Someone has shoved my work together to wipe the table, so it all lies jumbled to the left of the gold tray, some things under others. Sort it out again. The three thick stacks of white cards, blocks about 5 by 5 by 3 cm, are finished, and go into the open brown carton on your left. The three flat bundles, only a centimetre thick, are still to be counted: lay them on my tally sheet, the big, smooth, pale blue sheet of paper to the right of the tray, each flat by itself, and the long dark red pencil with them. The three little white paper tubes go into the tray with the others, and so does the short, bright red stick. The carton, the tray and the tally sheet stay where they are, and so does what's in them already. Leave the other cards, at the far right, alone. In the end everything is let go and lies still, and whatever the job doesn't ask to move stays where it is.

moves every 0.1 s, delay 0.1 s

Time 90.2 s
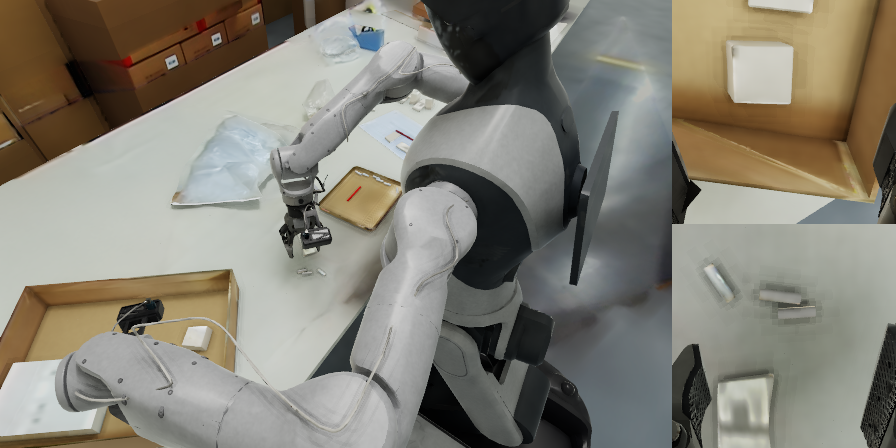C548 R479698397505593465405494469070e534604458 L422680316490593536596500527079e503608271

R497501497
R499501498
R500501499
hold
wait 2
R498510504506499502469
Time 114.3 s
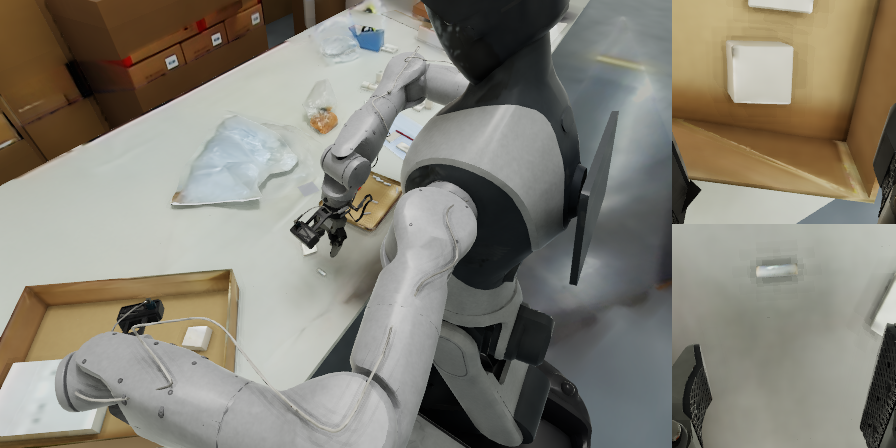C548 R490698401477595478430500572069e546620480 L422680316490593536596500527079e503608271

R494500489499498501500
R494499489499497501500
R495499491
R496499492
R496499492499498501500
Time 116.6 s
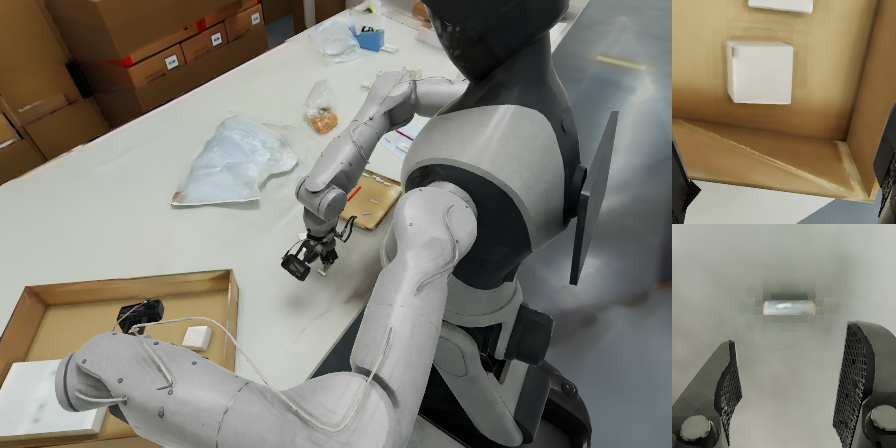C548 R489711397498600498426500567042e535623459 L422680316490593536596500527079e503608271

R500512500
R500511501
R500509501
R500507501
R500507501
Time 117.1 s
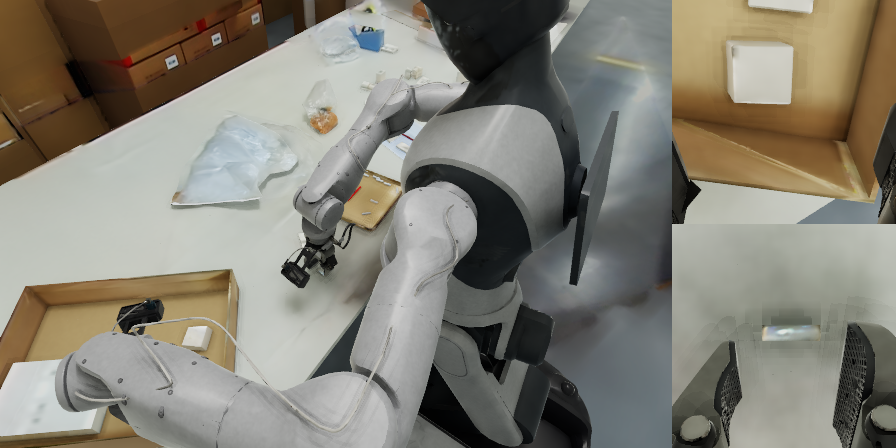C548 R489716397499600499426500567042e535625456 L422680316490593536596500527079e503608271

R500507501
R501507501
R500504501
hold
hold
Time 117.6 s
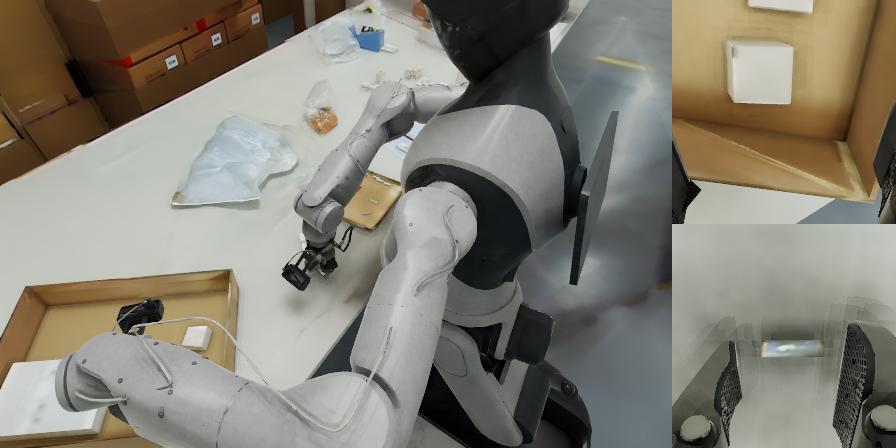C548 R489719397499600499426500567042e535627455 L422680316490593536596500527079e503608271

hold
hold
R500500501500500500460
R500500501500500500460
R500500500500500500472
R500500500500500500477
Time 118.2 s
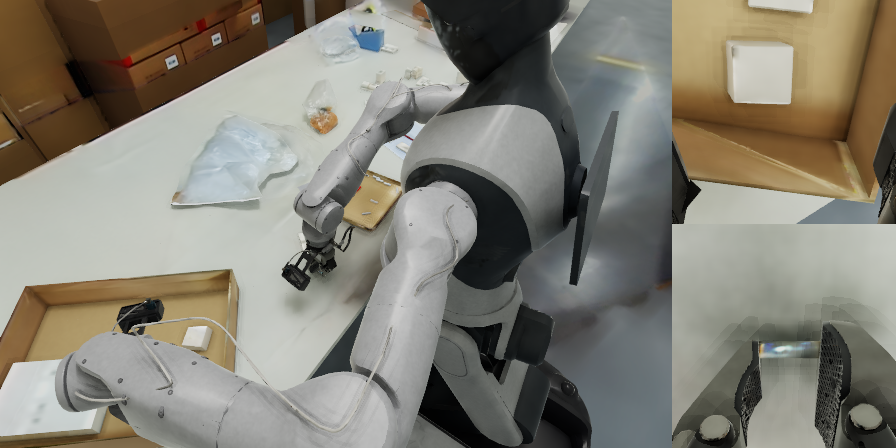C548 R489719397499600500426500567024e535626455 L422680316490593536596500527079e503608271

R500500500500500500477
R500500500500500500477
R500490500
R500480500
R499470500
R499466501
R498464501
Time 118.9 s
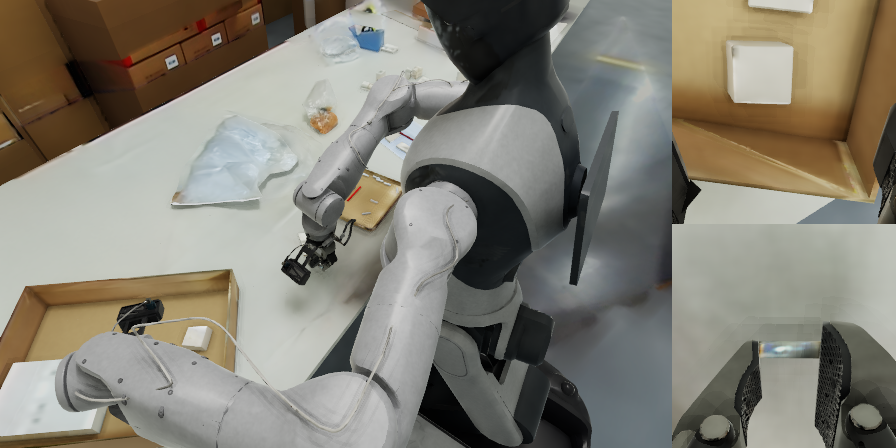C548 R490711397500600500426500567024e534623457 L422680316490593536596500527079e503608271

R498464500
R498478500
R499492500e499490500
Re499494499
hold
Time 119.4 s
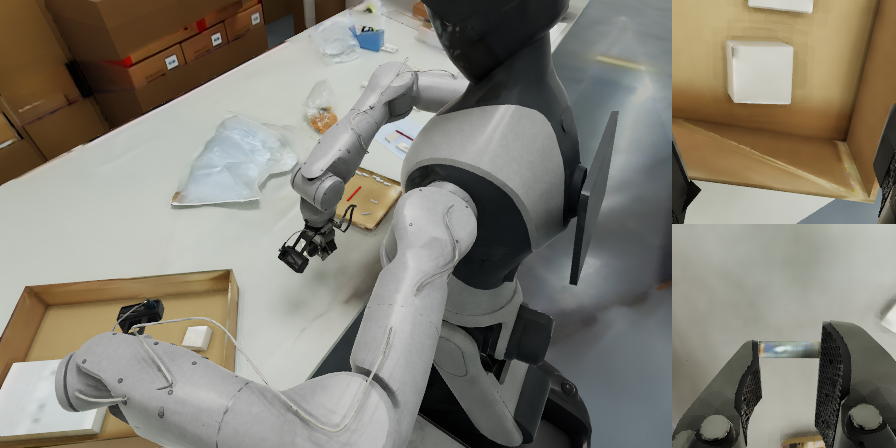C548 R489700397499600499426500567024e535616459 L422680316490593536596500527079e503608271

hold
hold
R505500513
R510501527
R512503537
R513503537
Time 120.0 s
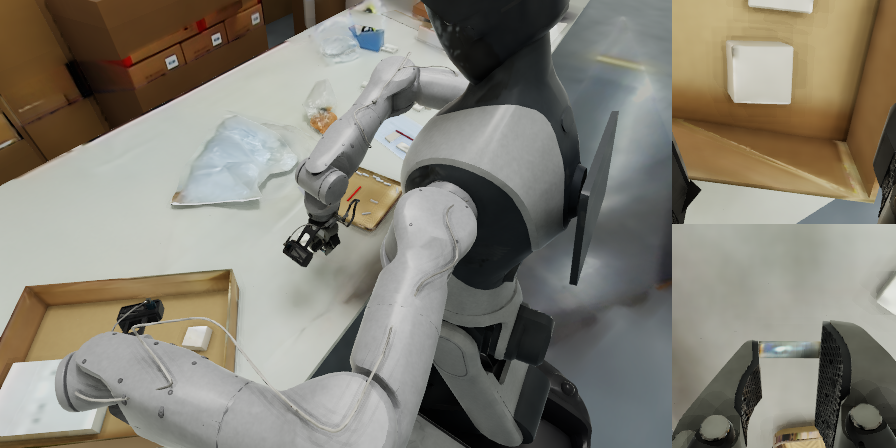C548 R493701405499600499426500567024e537614466 L422680316490593536596500527079e503608271

R513503536e514485527
R512503537e515484525
R512502539
R513502538
R513503536
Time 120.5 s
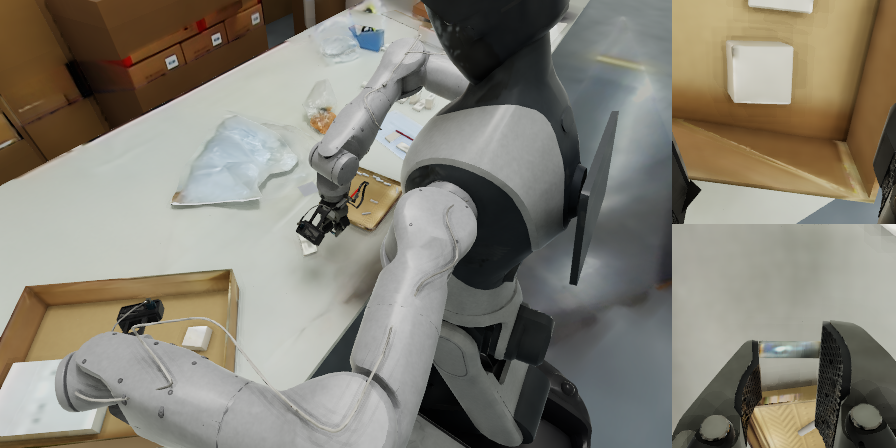C548 R499702420499600499426500567024e544610478 L422680316490593536596500527079e503608271

R513503536
R513503536
R513502536
R514503536
R514503536
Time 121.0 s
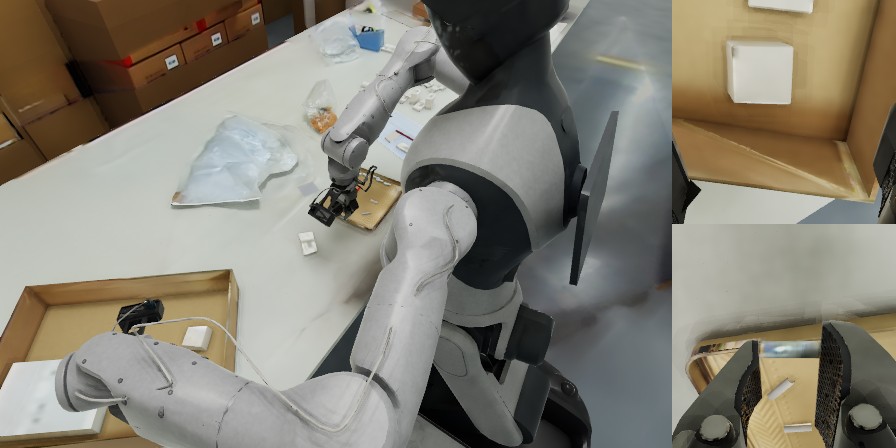C548 R505703437499600500425500567024e555608489 L422680316490593536596500527079e503608271

R513506536
R513508535
R508505522
R507509517
R506513516
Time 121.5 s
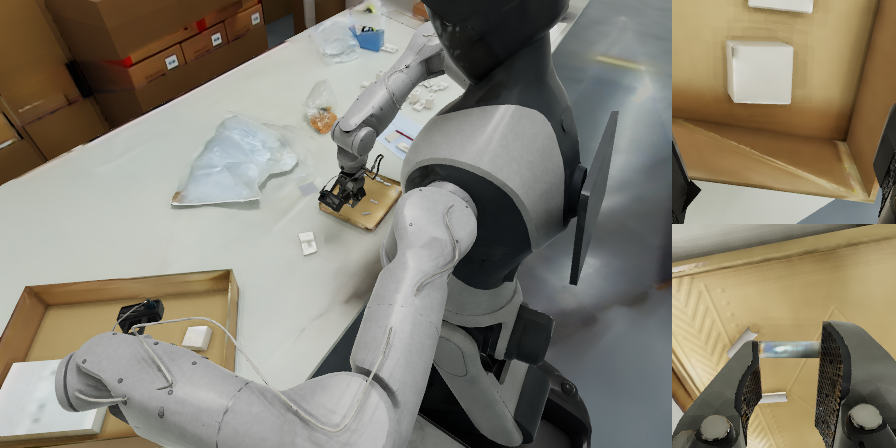C548 R510706451499600500426500567024e564607497 L422680316490593536596500527079e503608271

R508515518
R505509510
R503508506
R501510504
R502512504
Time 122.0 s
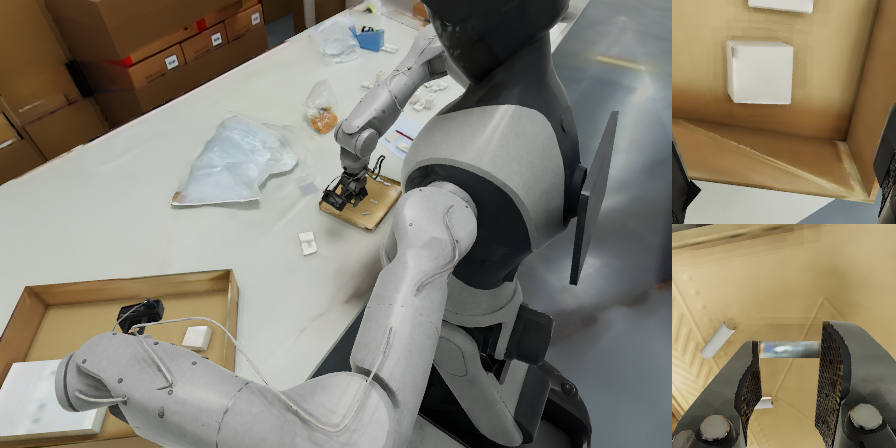C548 R512712457499600500426499567024e567609499 L422680316490593536596500527079e503608271

R502510503
R502508503
R501507503e502509501
R501507503e502509501
R502507502
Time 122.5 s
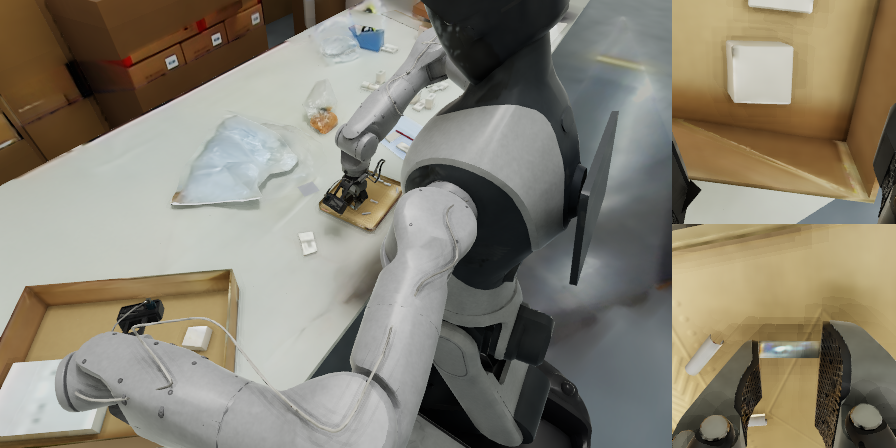C548 R513716458499600500426499567024e567612499 L422680316490593536596500527079e503608271

R501505502
R501503501
R500502501
hold
hold
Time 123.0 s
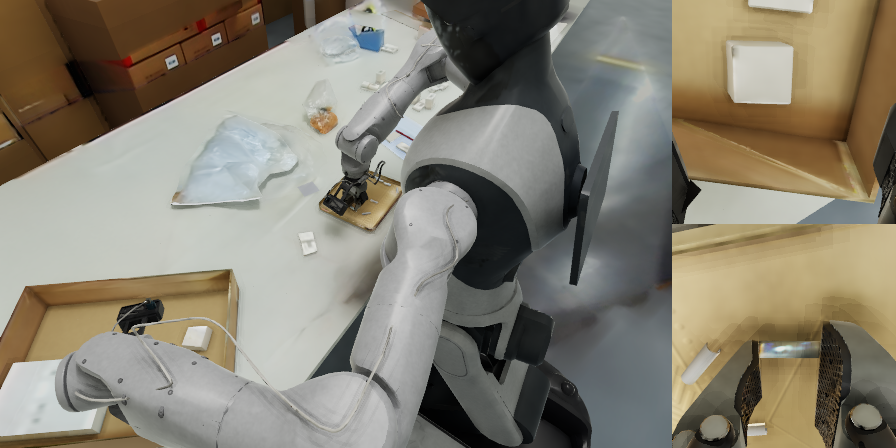C548 R513717458499600500426500567024e567613499 L422680316490593536596500527079e503608271

hold
hold
R501500501500500500540
R500499500500500500540
R497480496500499500540
R493462492500498500520
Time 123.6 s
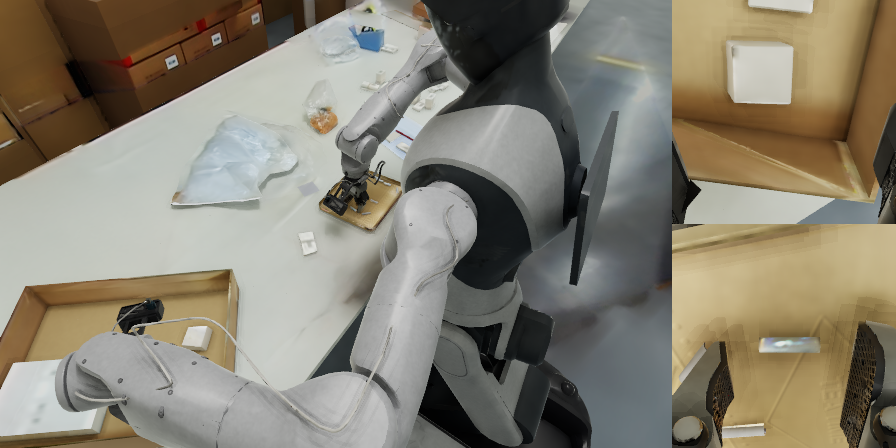C548 R513716458500600500426500567056e567613499 L422680316490593536596500527079e503608271

R483460486498492503507
R479470481496486505500
R479479477495483504500
R478483478495483504500e491502495
R478487478495484504500e490506494
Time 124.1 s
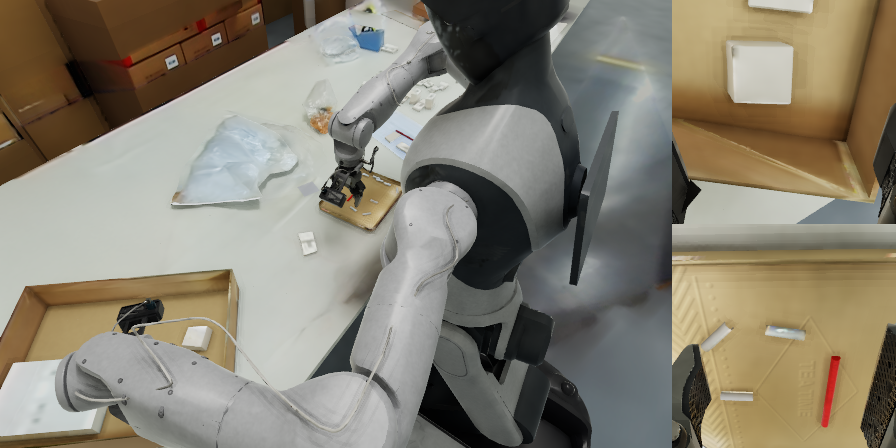C548 R506702450497600493414500550070e565607497 L422680316490593536596500527079e503608271

R480491477494484503500
R480495477494483502500
R479497478495484502500
R479498478494484502500
R480499477494483502500
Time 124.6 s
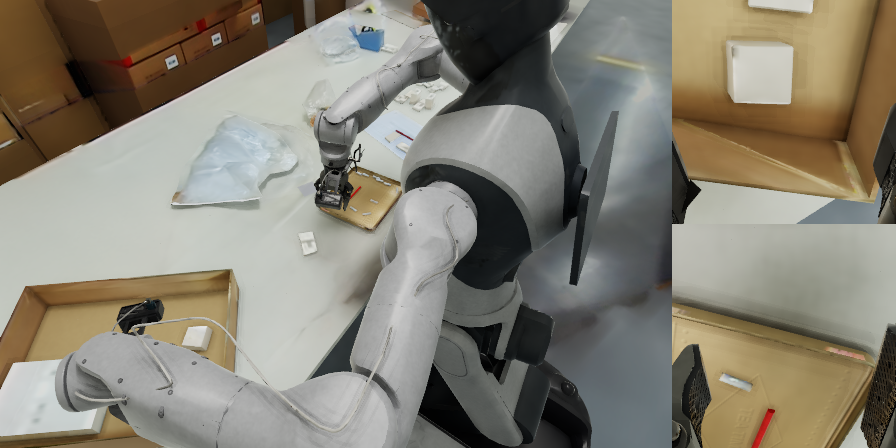C548 R496699439496598482402500522070e559609493 L422680316490593536596500527079e503608271

R479500477494484501500
R479500476494484500500
R479500477494485500500
R482500479495488500500
R485500482496491500500
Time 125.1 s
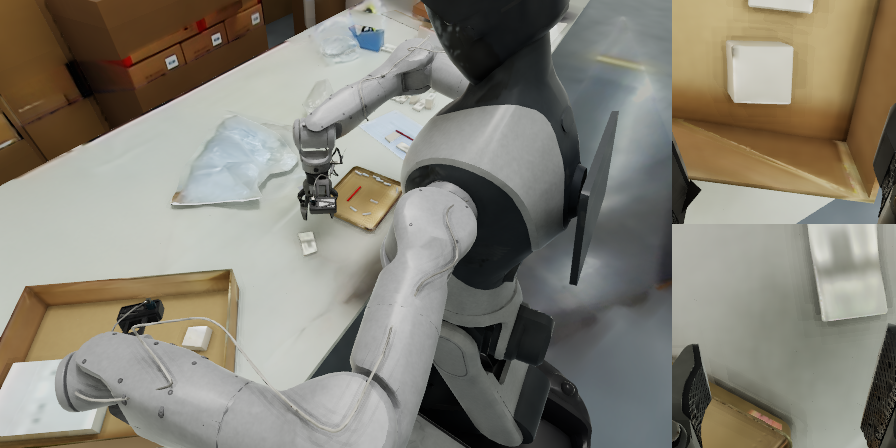C548 R486698427503596471400500491070e549612484 L422680316490593536596500527079e503608271

R491499489498495500500
R492499498502495501500
R492499495500495500500
R493499495500496500500
R493499498501496501500
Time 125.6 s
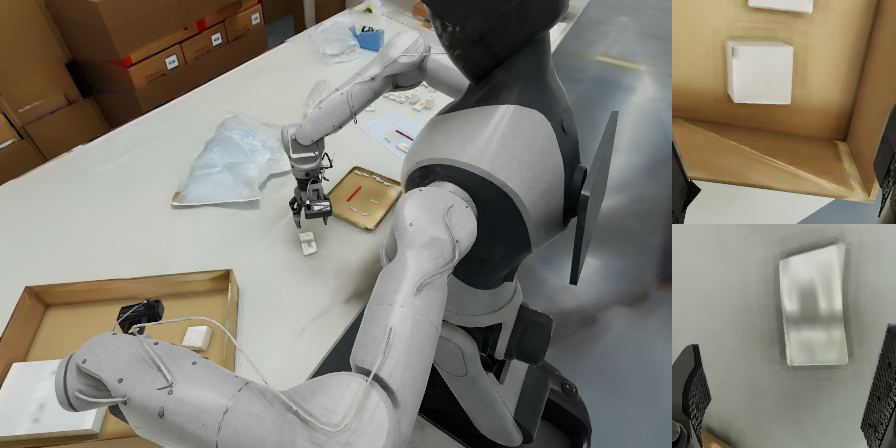C548 R483698422506594466401500483070e543605475 L422680316490593536596500527079e503608271

R494500496500497500500e491487482
R494500497501497500500e491487481
R494500497501497501500
R494500497500497500500
R497500497e495492486
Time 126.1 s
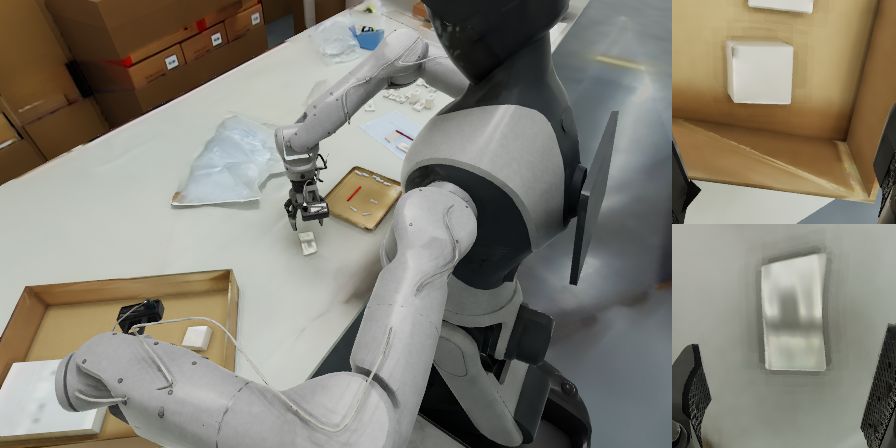C548 R480698420508594466402500478070e539600468 L422680316490593536596500527079e503608271

R498500501
hold
hold
hold
R499509503506500502488
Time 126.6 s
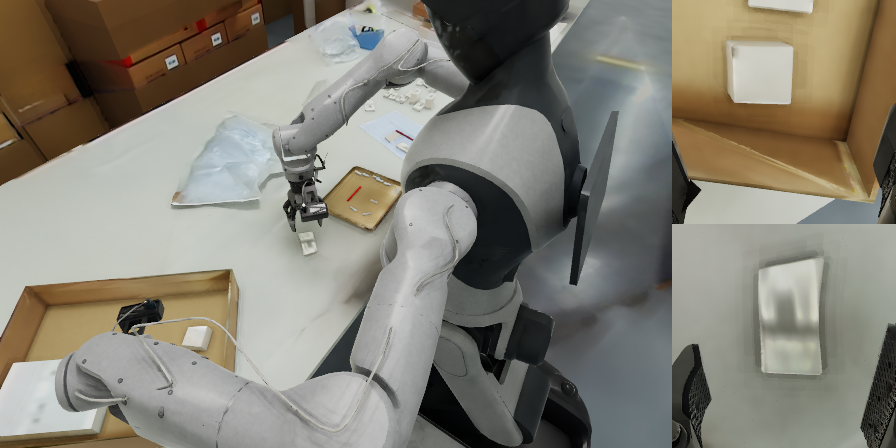C548 R480698420508594466403500477070e538599464 L422680316490593536596500527079e503608271

R498519507513500504488
R501523507516499503492
R502522505516499503500
R501521503515499503500
R502520502513498502500
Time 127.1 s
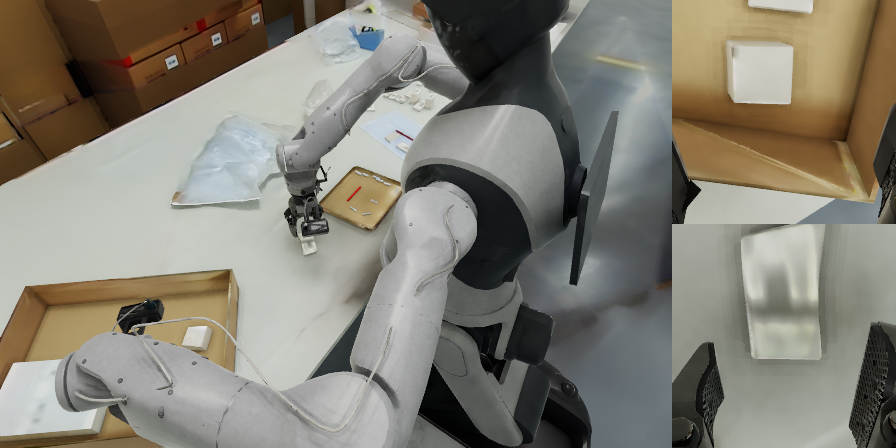C548 R478707423502599488403499478058e535598458 L422680316490593536596500527079e503608271

R502517501510498502500
R502514500505499501500e498515502
R502512499e500518510
R502511497
R501508499
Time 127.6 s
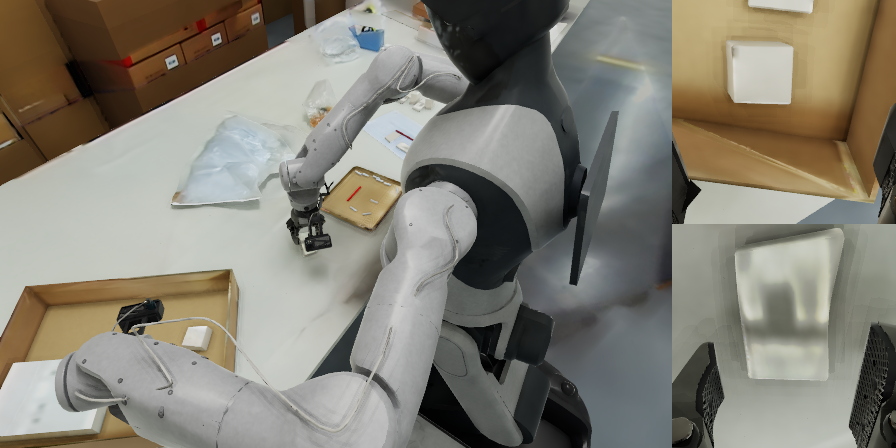C548 R479715424499600500403499476058e533603454 L422680316490593536596500527079e503608271

R500507500
R500507500
R501508500e501512506
R501507500e501512507
R501504499
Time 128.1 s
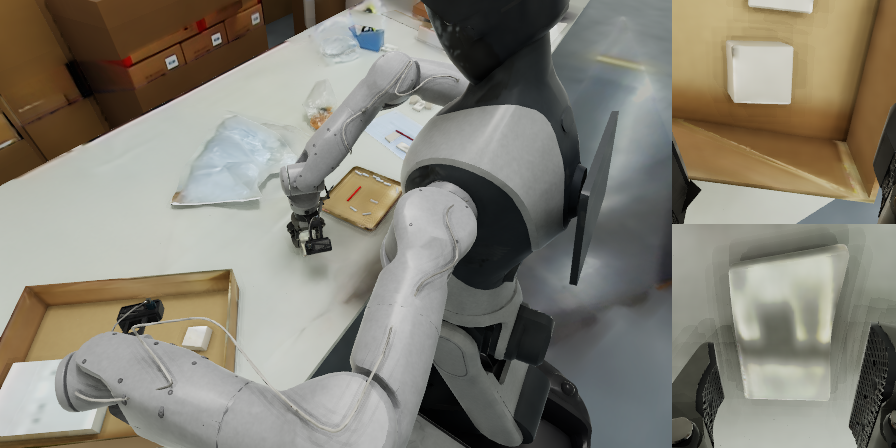C548 R479718424499600500403499475058e533607455 L422680316490593536596500527079e503608271

hold
hold
hold
hold
R501500500500500500460
R501500500500500500460
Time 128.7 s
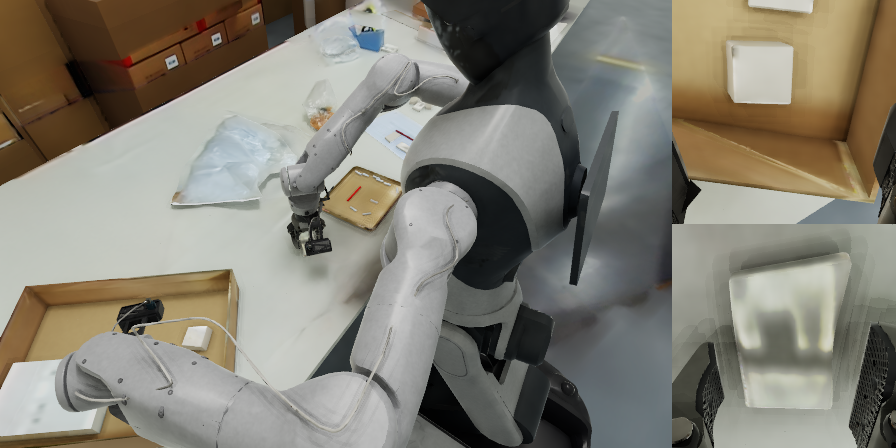C548 R479719424500600500403499476046e533608456 L422680316490593536596500527079e503608271

R500500500500500500460
R500500500500500500462
R500500500500500500462
R500500500500500500462
R500490500
R500480500
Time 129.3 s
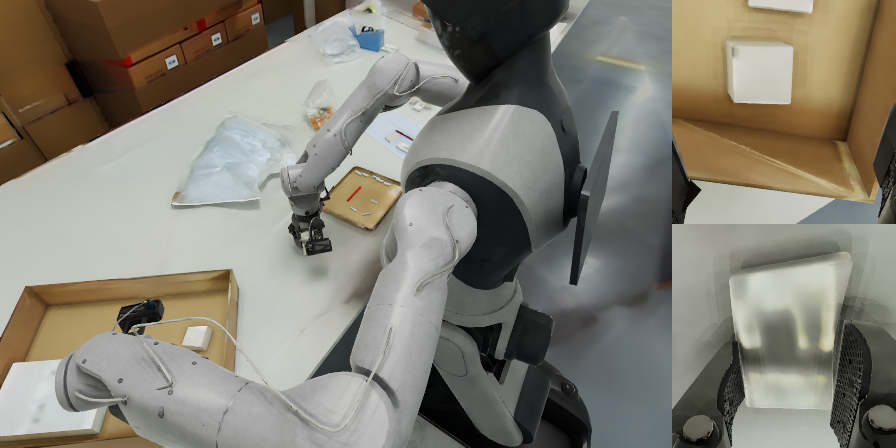C548 R479718424500600500403500476039e534607456 L422680316490593536596500527079e503608271

R499470500
R499466501
R498464501e506480510
R498464502e507482510
R499478500
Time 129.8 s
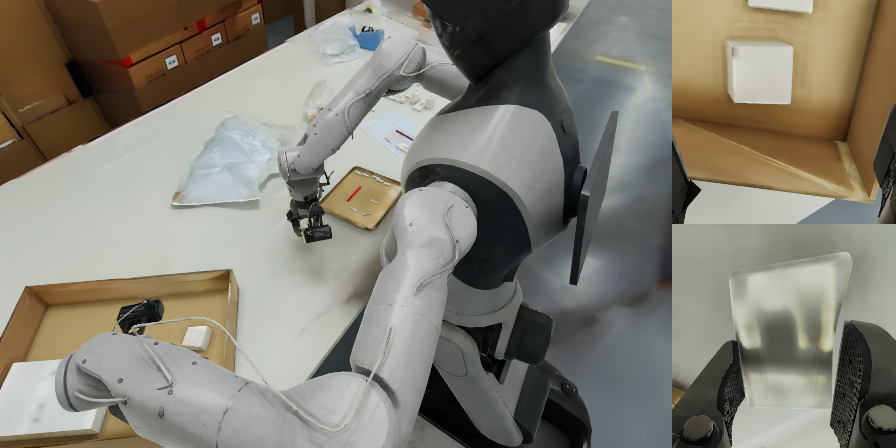C548 R479704424500600500403500476039e535599459 L422680316490593536596500527079e503608271

R499492500
hold
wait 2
R508493509500505500490
R516485519500510500490
R518480527500513500490
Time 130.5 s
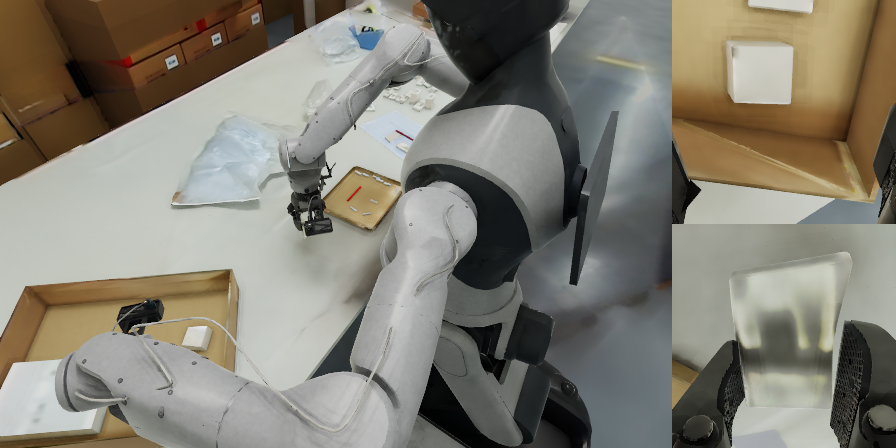C548 R481698425500600499402500480039e538594462 L422680316490593536596500527079e503608271

R518480527500513500490
R518481527501513500490
R519482527501514500490
R520484528501515500490
R521487528500515500490e524488525
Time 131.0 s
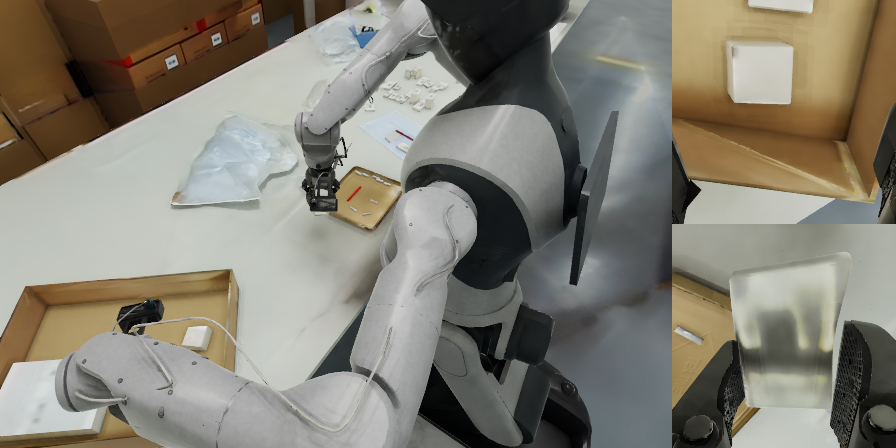C548 R491689437500600499400500505039e547582471 L422680316490593536596500527079e503608271

R521490529500515501490e525492527
R522493527499516501490
R523496528500516500490
R523500529500516499490
R523502529500517500490
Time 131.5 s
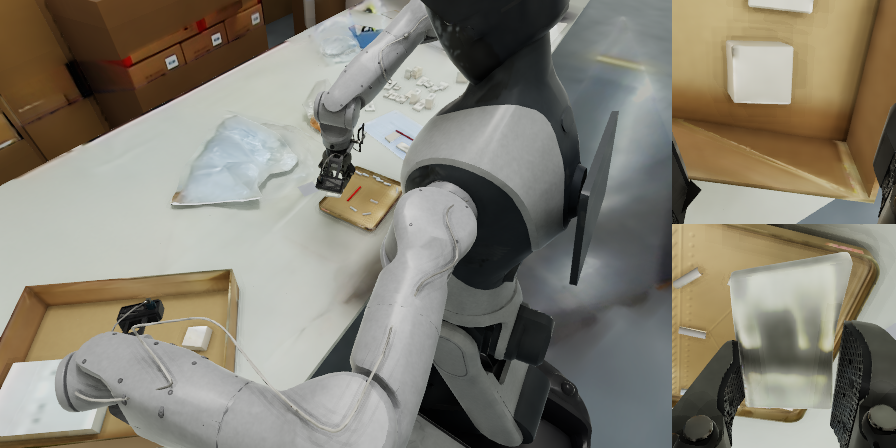C548 R501686451499600500405500532039e558578481 L422680316490593536596500527079e503608271

R523504529500517500490e525504523
R524504528500517500490e526506524
R523505526499518500490
R524505527499518499490
R523505528500518500490
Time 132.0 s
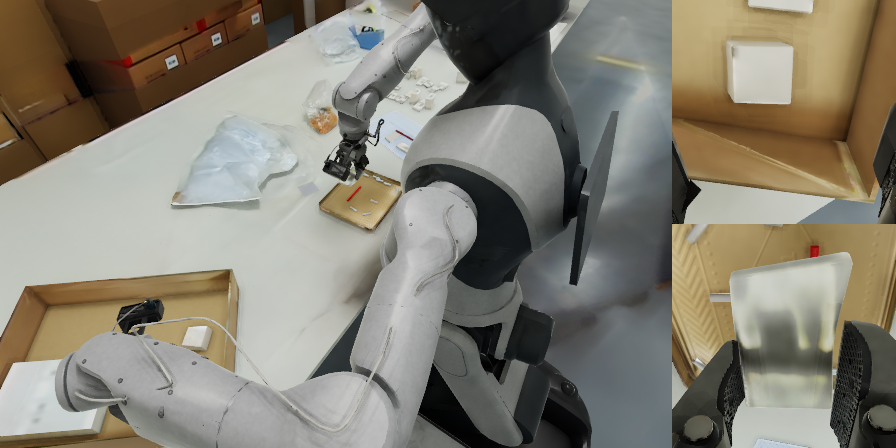C548 R513688466500600500421500562039e572579492 L422680316490593536596500527079e503608271

R523505528500519500490
R524505527500519500490e530510518
R523505528500519500490e532512518
R523505526499519500490
R524505526499519500490
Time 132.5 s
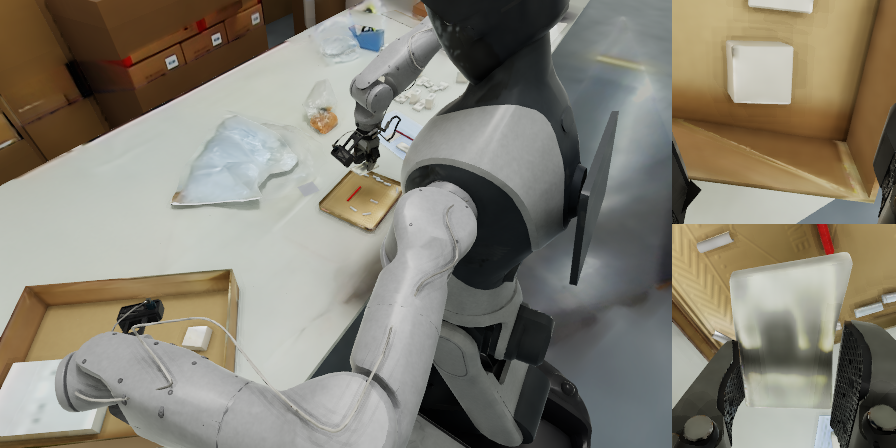C548 R524691480500600501446499584039e585582499 L422680316490593536596500527079e503608271

R523505527499519500490
R523505527499519500490
R523505527500519500490
R523505527500519500490e534515508
R523505527500519500490e534518507
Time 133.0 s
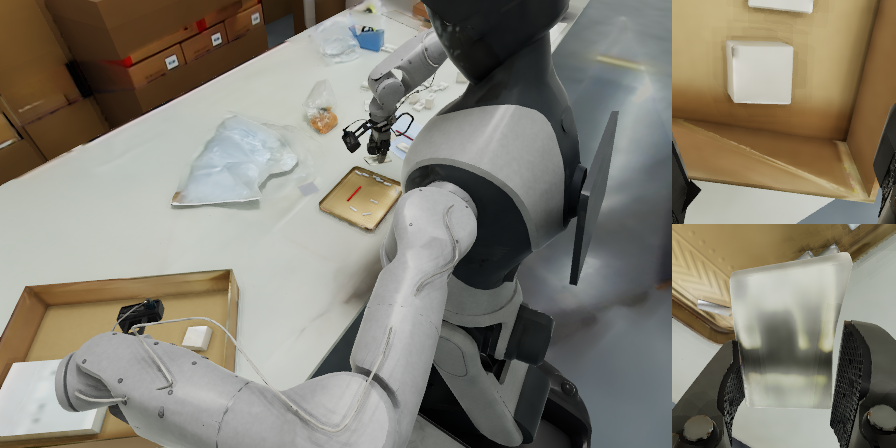C548 R534693492500600501473499596039e598585502 L422680316490593536596500527079e503608271

R522505527499519501490
R522505527500518501490
R522505528500518500490
R523505527500518500490
R523505528500518500490e529519499
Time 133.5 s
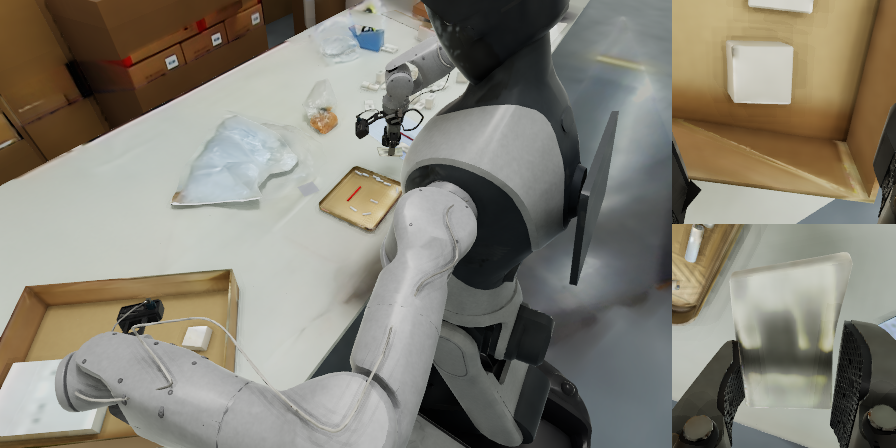C548 R546696505500600501504499600039e613592504 L422680316490593536596500527079e503608271

R522505528500518501490e529521498
R521505527499518501490
R522506527499518501490
R522506528500517501490
R523505528500517500490
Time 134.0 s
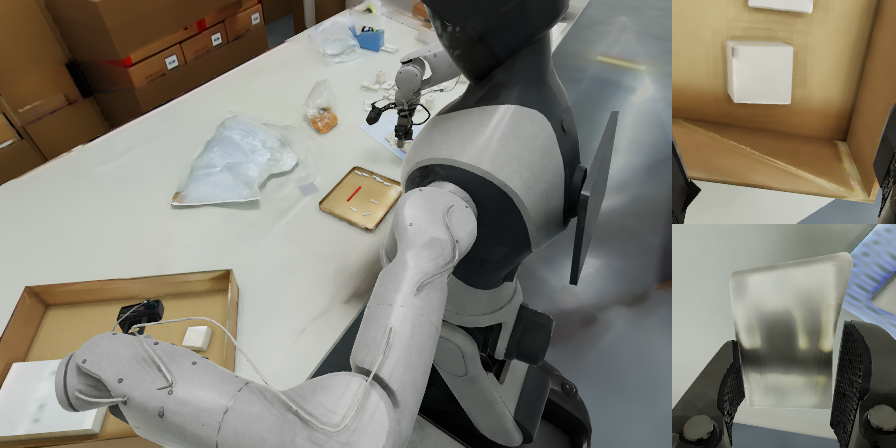C548 R557698519500600500534500594039e625600503 L422680316490593536596500527079e503608271

R523505528500516500490
R522505528500516500490e517518495
R523506527500515500490e516518495
R523506526500515501490
R524506527500514500490
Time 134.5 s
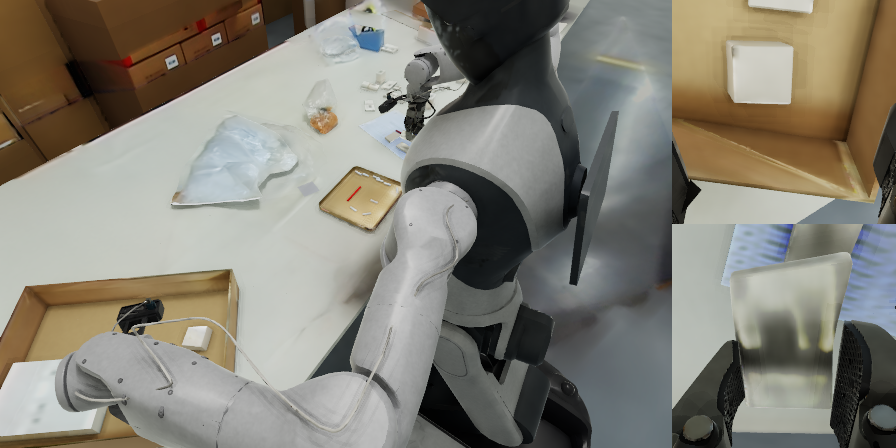C548 R568701533500600500558500581039e633607501 L422680316490593536596500527079e503608271

R523506528500514500490
R523506527500513500490
R524507527500512500490
R523510527500506500490
R523512526
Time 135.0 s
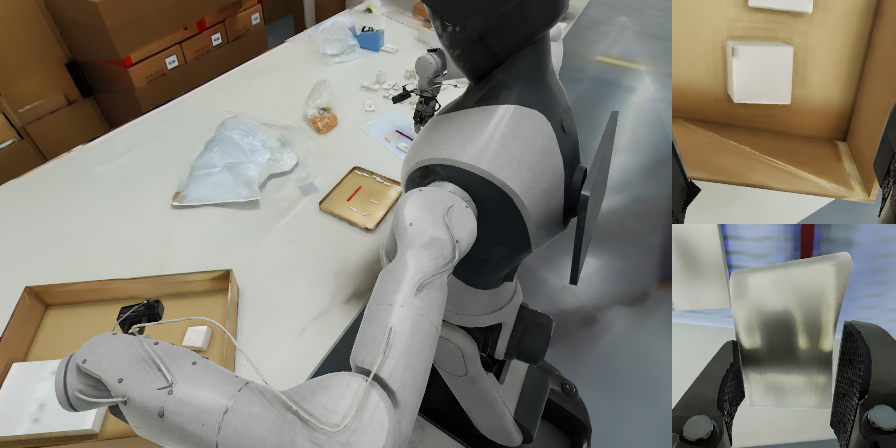C548 R579704547499600500574501567039e635610500 L422680316490593536596500527079e503608271

R516508516
R512511512
R510514512
R514515513
R509509507
